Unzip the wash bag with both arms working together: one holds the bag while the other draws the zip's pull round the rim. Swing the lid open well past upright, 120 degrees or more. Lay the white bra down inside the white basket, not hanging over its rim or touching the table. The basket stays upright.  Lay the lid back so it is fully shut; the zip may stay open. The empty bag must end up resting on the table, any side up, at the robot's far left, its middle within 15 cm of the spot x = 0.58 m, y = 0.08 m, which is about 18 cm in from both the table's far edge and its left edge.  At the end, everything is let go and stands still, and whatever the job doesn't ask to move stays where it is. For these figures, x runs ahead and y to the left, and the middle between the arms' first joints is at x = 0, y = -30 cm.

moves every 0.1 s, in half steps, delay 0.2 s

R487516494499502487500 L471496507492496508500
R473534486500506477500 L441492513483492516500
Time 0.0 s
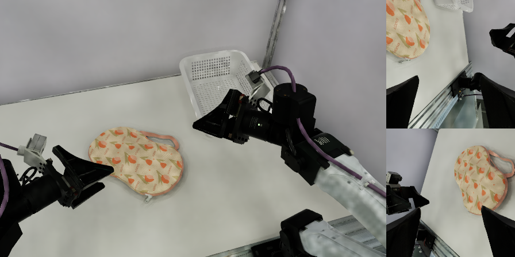C550 R504618350419522554549576542085 L448634327560530575548413497085

R467542485500508469500 L427486517482492522500
R466544489504512464500 L416476520483494524500
R475542501507518460500 L421488509476498527500
R478532506510520463500 L427494503475500524500
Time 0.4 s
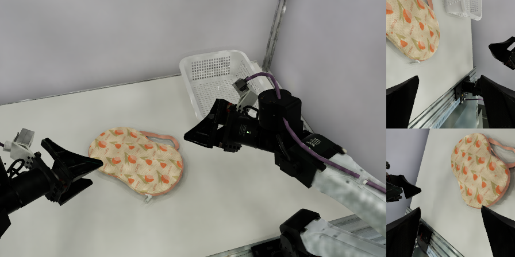C550 R499624346420531551555573541085 L440632331552538576553416506085

R474536505511522459500 L427492503474500528500
R472540505512524458500 L425492502471500529500
R479526507511520466500 L442496501477500525500
R478530506510522463500 L445508504473496530500
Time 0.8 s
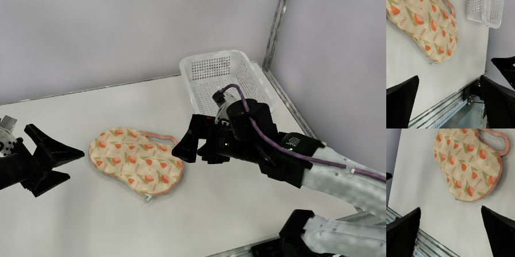C550 R493633342429547553569560540085 L427631334544554572562424520085

R475532508511526461500 L451518503470492533500
R461540500510526455500 L456522515467488539500
R455552490507524450500 L463526523464486542500
R462554494507528450500 L476534520463486544500
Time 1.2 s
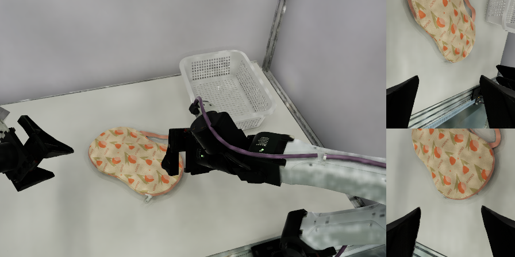C550 R487641340443559557582542539085 L419632336534569565569436532085

R466550497509528451500 L476534520461484543500
R468552495510530457500 L473534522463480544500
R471554494509530459500 L471530523464476542500
R479554494510532470500 L471528521466476540500
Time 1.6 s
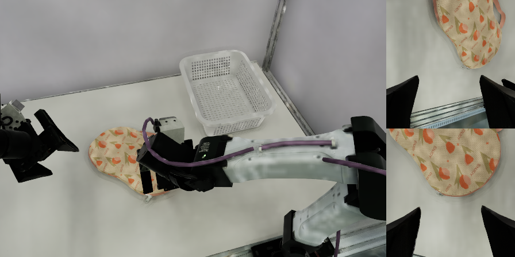C550 R477651335463571560592519534085 L418638340518584551578457544085

R484546498510532478500 L473522515469478537500
R492536500510530486500 L474516512475480532500
R498514506510524492500 L477506502483484524500
R498508508509520496500 L479502501486486521500
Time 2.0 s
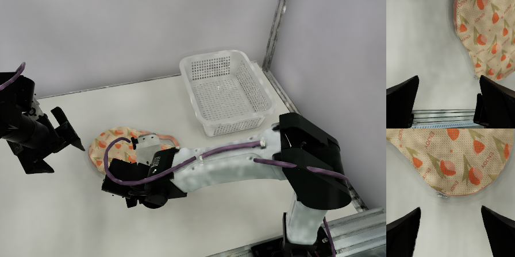C550 R471662332481576563597503525085 L417643345499593537581479555085

R498506506511518497500 L481498501486488519500
R495508505511516497500 L484498506489490518500
R495510503509514496500 L486500505489492516500
R499508504509514496500 L487500501489492516500
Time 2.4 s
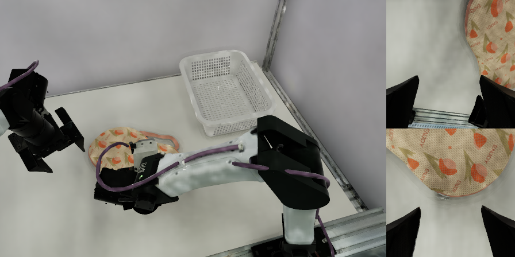C550 R470666332488576564599502517085 L415645346490595530579490560085

R498504508509512498500 L487496501490494514500
R498502508511512497500 L489496503492494514500
R496504505511512497500 L489498501490494514500
R498500506511510497500 L490496499492494512500
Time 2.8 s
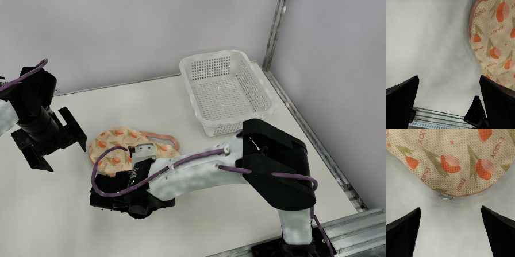C550 R469669331491576564599501512085 L415646347485596525578496562085

R502494507509506496500 L490492499495496509500
R506488508509504496500 L488490497498496508500
R506486510509504496500 L488488497498498506500
R506486510509504496500 L490488497498498506500
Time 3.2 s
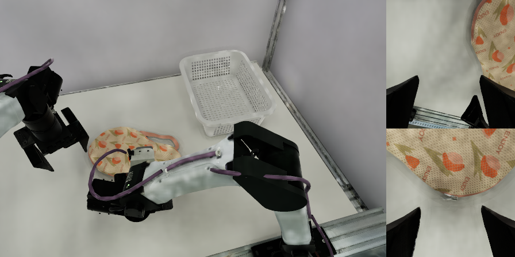C550 R467671331493576565600501510085 L415647347482596522577500563085

R506486510509504496500 L490488497498498506500
R506488508509504496500 L492490498
R507494506507502496500 L494496498
R506500502 L497500497
